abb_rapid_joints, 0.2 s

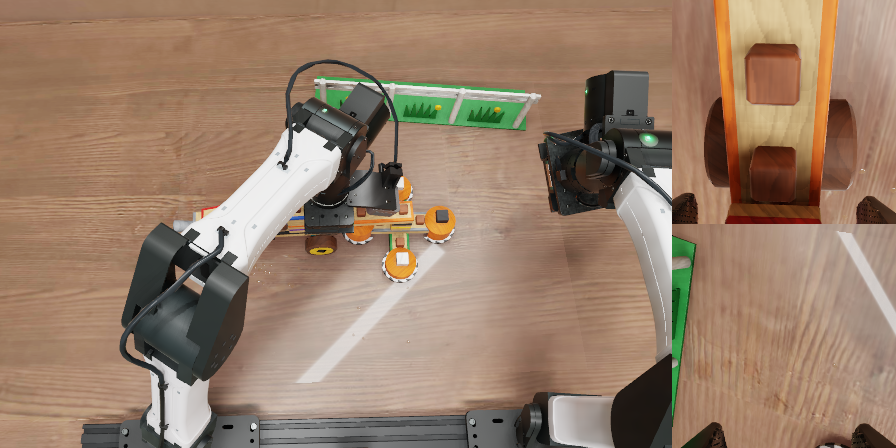R joints -5 87 73 -57 -2 76, 344 -277 167, 36 -3 -93, -92 -17 -35, 44. L joints -34 115 95 -71 -2 55, 320 44 103, 1 1 -100, -100 -2 -1, 58. Camera 20 38 903, 33 -1 -94, -2 -100 0
T_ROB_R: MoveAbsJ [-4.7,87.1,72.8,-57.0,-2.2,76.0], vmax, fine, tool0;
T_ROB_R: g_MoveTo 44.0;
T_ROB_L: MoveAbsJ [-34.0,114.9,94.8,-70.7,-1.9,54.9], vmax, fine, tool0;
T_ROB_L: g_MoveTo 57.6;

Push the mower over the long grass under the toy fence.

T_ROB_R: g_MoveTo 44.2;
T_ROB_L: MoveAbsJ [-34.5,117.1,92.5,-68.4,-2.0,54.4], vmax, fine, tool0;
T_ROB_L: g_MoveTo 57.5;
